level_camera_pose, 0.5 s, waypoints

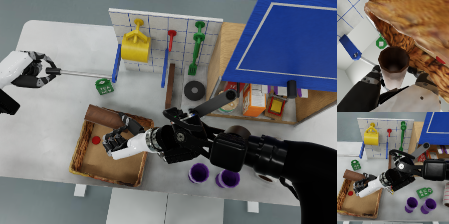R -129 662 199, -55 36 75, -40 68 -62, 43, tips -3 135 203, -2 180 211, -19 118 166, -41 124 160, -62 131 156. L -304 628 330, 78 60 20, 10 -42 90, 15, tips 13 125 199, 15 160 215, 27 115 170, 49 119 164, 70 124 158. Camera 757, 1 95 32, 100 -1 0
R468665300445536575460568438043t500500500i500500500m500500500r500500500l500500500 L424657332578560520510458590015t500500500i500500500m500500500r500500500l500500500

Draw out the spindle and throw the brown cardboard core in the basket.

R467667299445537575460567437057t500497501i501504499 L424657332578560520510458590000
